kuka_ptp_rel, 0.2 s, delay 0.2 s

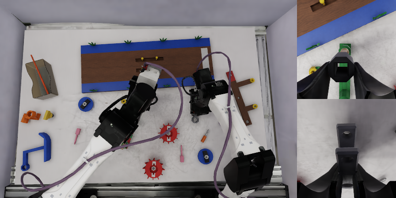R joints 12 127 99 -68 0 14, 360 -218 28, -7 -1 -100, -3 -100 1, 14. L joints -38 115 106 -37 -13 -13, 428 5 176, 66 -24 -71, -35 -94 -1, 26. Camera 310 -6 841, 13 -1 -99, 0 -100 1

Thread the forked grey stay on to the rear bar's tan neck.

R: PTP_REL {A1 0.06, A2 0.13, A3 0.06, A4 -0.17, A5 0.05, A6 0.07}
R: GRIP(0.0)
L: GRIP(14.2)
